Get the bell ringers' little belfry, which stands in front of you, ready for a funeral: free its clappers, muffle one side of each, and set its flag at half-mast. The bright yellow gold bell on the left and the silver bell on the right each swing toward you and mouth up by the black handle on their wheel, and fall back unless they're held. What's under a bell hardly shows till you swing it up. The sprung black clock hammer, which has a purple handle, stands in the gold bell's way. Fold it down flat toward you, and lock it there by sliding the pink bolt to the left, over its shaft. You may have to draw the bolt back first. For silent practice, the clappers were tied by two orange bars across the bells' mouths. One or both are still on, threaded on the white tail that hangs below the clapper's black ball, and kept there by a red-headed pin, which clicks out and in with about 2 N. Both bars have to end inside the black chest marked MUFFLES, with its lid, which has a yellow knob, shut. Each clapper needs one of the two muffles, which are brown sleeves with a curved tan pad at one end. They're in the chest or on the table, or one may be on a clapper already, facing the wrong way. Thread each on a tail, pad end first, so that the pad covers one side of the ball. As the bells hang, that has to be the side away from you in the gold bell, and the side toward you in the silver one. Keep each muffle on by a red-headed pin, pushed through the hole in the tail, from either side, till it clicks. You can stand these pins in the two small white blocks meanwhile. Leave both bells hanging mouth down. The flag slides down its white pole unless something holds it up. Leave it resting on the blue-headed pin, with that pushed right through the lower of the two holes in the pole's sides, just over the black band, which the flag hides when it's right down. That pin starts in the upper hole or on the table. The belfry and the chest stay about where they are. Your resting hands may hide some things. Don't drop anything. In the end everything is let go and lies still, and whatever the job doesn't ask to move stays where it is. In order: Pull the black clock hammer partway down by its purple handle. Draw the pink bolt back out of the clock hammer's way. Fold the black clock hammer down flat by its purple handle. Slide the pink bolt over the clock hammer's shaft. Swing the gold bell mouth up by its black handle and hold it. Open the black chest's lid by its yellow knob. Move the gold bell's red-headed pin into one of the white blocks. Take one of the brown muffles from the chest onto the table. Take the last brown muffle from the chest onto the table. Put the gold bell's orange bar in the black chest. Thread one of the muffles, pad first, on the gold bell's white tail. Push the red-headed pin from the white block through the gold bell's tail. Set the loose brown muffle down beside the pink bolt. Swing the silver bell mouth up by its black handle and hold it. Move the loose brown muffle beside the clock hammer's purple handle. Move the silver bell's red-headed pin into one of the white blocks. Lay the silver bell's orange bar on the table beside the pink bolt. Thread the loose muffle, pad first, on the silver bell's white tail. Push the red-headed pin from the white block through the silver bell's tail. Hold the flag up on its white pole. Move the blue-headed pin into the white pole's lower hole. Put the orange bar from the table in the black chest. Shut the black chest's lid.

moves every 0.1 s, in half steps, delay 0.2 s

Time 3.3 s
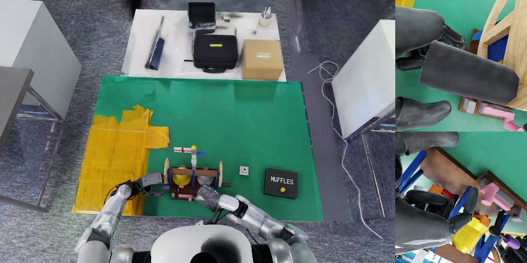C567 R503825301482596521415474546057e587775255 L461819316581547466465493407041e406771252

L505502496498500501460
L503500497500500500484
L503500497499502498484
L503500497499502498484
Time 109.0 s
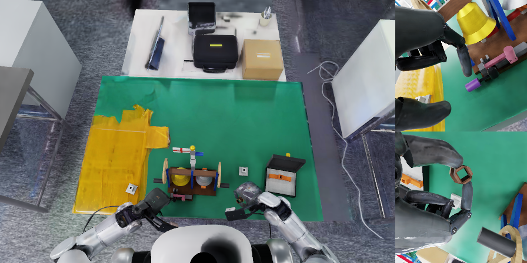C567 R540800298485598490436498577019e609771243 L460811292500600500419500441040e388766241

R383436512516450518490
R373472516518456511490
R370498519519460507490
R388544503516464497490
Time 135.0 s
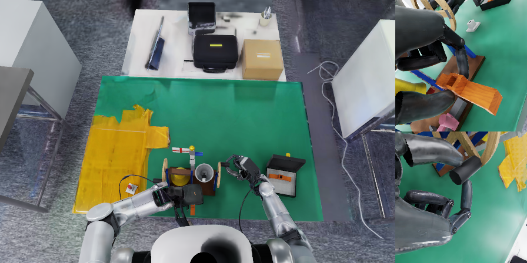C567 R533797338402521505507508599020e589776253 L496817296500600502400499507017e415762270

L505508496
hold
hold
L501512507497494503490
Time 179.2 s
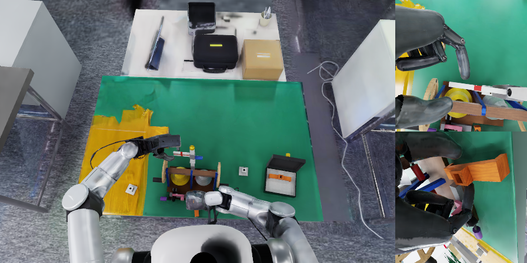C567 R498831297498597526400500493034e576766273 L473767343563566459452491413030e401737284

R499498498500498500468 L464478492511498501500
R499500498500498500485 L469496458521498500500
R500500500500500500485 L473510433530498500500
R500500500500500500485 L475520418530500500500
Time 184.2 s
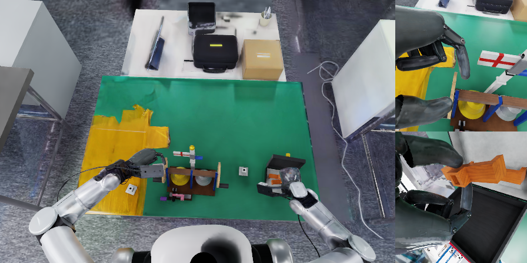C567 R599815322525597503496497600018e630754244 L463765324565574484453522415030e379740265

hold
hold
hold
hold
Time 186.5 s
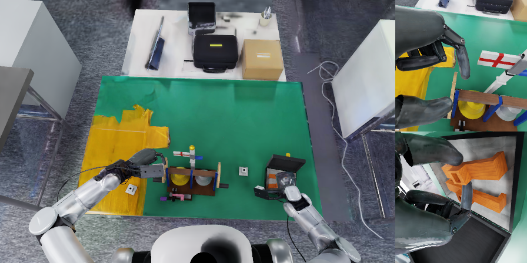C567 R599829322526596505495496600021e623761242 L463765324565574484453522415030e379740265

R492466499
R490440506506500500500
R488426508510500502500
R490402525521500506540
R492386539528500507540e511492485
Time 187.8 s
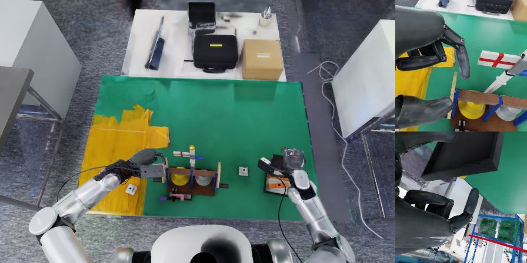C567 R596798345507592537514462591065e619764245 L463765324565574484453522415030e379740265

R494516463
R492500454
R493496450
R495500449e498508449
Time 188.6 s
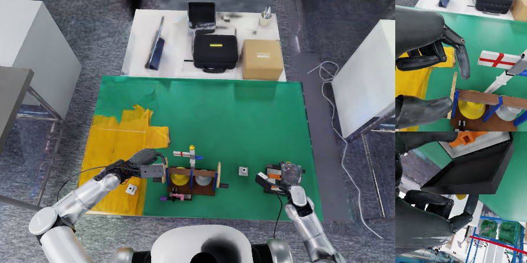C567 R592802328506593537515463591066e616768229 L463765324565574484453522415030e379740265

R496522453e480510451
R496524453e474512449
R490532455
R493534458
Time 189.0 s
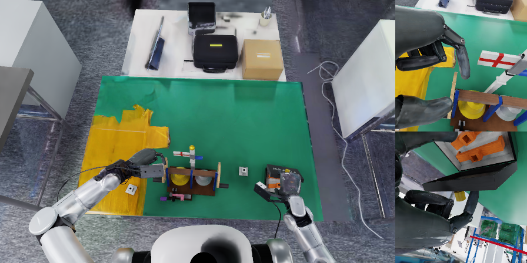C567 R591806319507593537515462591066e615769221 L463765324565574484453522415030e379740265

R494538463
R492542464e474508467
R493538471e471512473
R496532477
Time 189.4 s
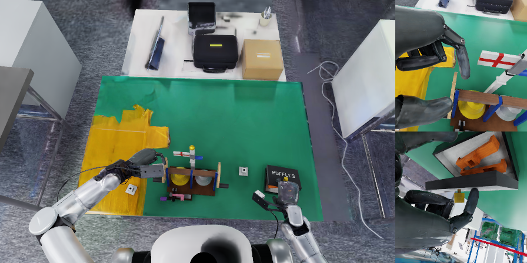C567 R590813312507593537514462591066e612770214 L463765324565574484453522415030e379740265

R499516487
R500506494
hold
hold
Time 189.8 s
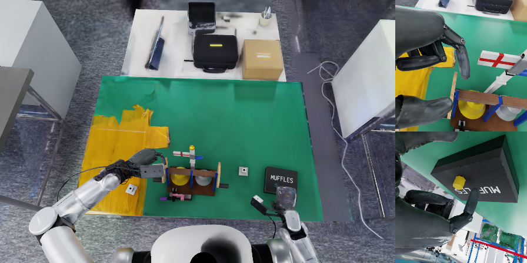C567 R589816309507593537515463591066e609771211 L463765324565574484453522415030e379740265

hold
R499484493
R499468487
R501444477
R500430470
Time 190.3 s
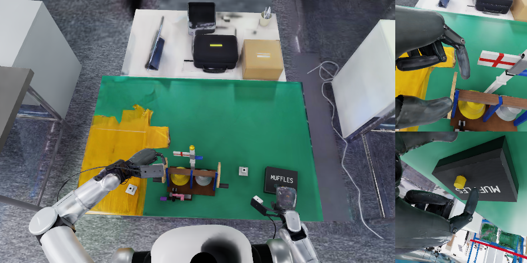C567 R589812307506593537516463592066e610769208 L463765324565574484453522415031e379740265

R500444476e495490464
R501464483e482500471
R499484490
R500494497
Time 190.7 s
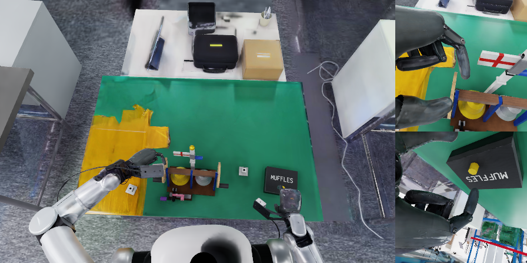C567 R589802303506593537515463592066e611767204 L463765324565574484453522415031e379740265

hold
hold
hold
hold
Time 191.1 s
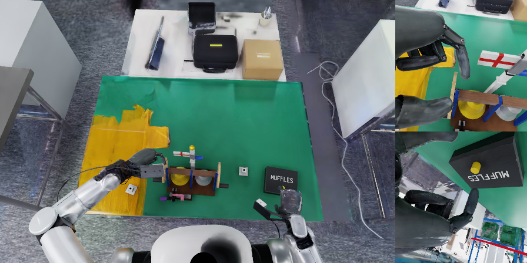C567 R589802303506593537515463592066e610767203 L463765324565574484453522415031e379740265

hold
hold
hold
hold
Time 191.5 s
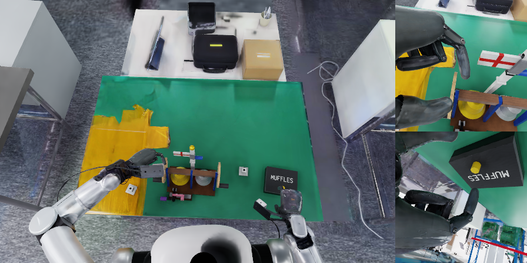C567 R589801303506593537515463592066e610767203 L463765324565574484453522415031e379740265

hold
hold
hold
hold
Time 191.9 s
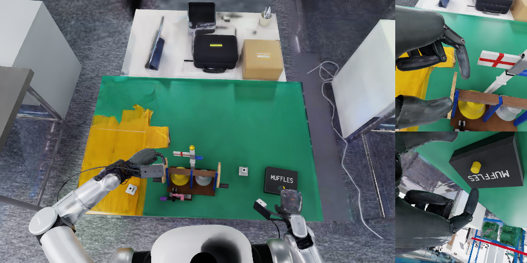C567 R589801303506593537515463592066e610767203 L463765324565574484453522415031e379740265

hold
hold
hold
hold
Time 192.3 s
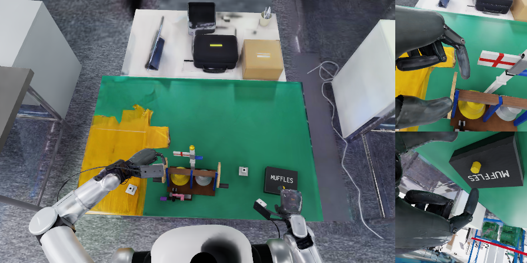C567 R589801303506593537515463592066e610767203 L463765324565574484453522415031e379740265

done
